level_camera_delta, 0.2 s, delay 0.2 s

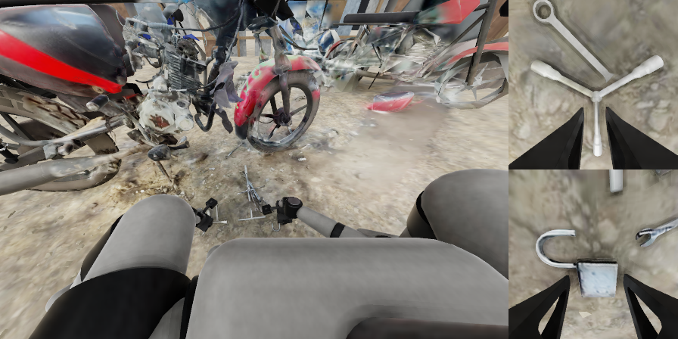R 145 724 347, 0 100 -1, -3 1 100, 63. L -239 718 314, 14 96 23, 87 0 -50, 25. Base. Camera 747, 0 72 70, 100 0 0

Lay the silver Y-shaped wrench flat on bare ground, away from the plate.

R499506500500500500501 L499506500500500500501 B500500500
